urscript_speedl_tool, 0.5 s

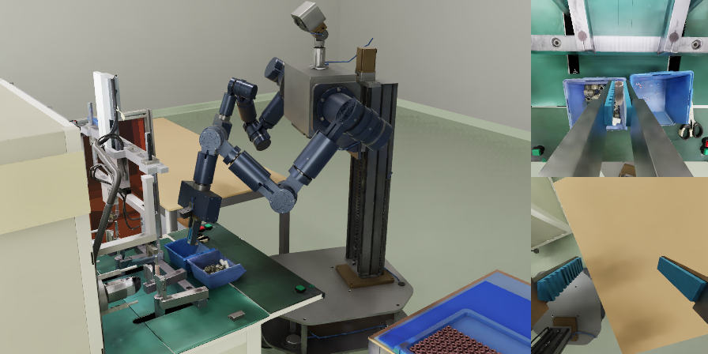R -220 797 2459, -29 95 -9, -25 2 97, 92. L -218 791 1625, -20 97 -14, -59 -1 81, 10. Base. Camera 917, 0 34 94, 100 0 0

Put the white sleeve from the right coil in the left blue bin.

speedl(in_tool([0.000, 0.000, 0.000, 0.00, 0.00, 0.00]), a=5) # right
rq_move(1) # right
speedl(in_tool([-0.069, -0.063, 0.081, 0.02, -0.43, -0.03]), a=5) # left
rq_move(241) # left
set_base([0.000, 0.000, 0.000])
